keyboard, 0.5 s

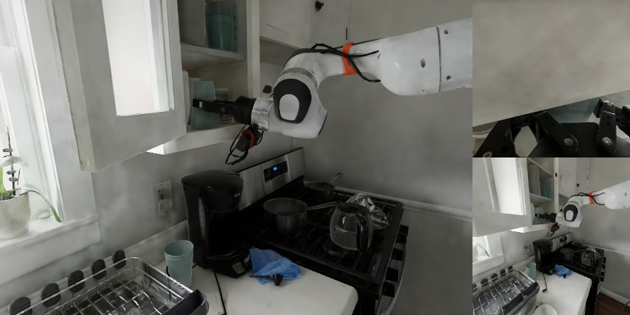R -102 3 759, -91 -18 36, -37 0 -93, 73. Camera 584, -1 22 98, 100 2 0

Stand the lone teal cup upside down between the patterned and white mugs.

> z15
